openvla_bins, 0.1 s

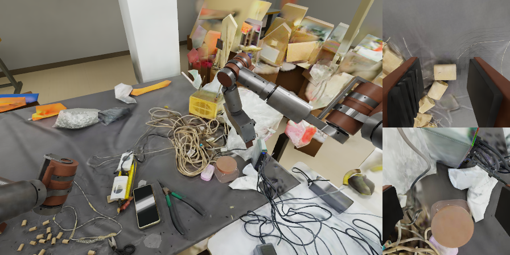R 209 40 717, 38 65 66, 25 62 -75, 72. L -681 350 634, 0 76 65, 99 -10 11, 33. Base. Camera 691, -1 -76 -65

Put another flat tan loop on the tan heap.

128 128 128 128 128 128 254 128 129 129 128 128 128 120 128 128 128
